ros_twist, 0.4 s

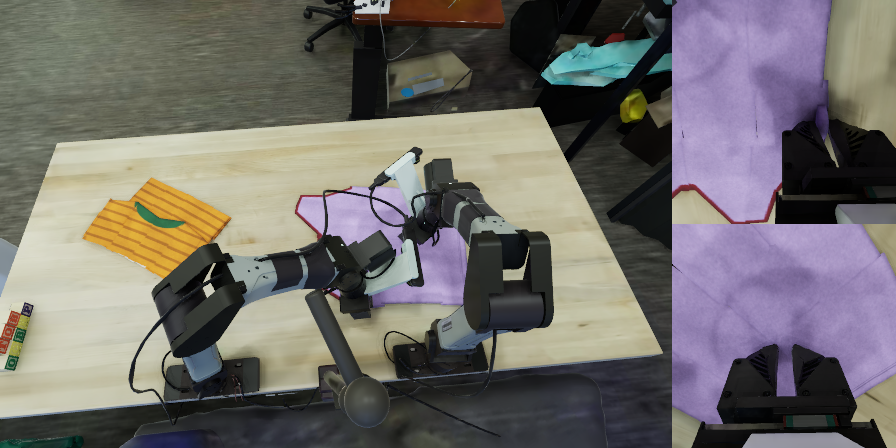R 300 -242 15, 24 13 -96, 61 -79 4, 16. L 135 -96 17, -4 -25 -97, -100 5 3, 11. Camera -112 -20 851, 48 -3 -87, -8 -100 -1

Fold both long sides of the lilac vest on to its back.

right_twist: {linear: {x: 0.005, y: -0.001, z: 0.001}, angular: {x: 0.01, y: -0.01, z: 0.18}}
right_gripper: {position: 0.015}
left_twist: {linear: {x: -0.023, y: -0.026, z: 0.001}, angular: {x: 0.00, y: 0.00, z: 0.18}}
left_gripper: {position: 0.000}
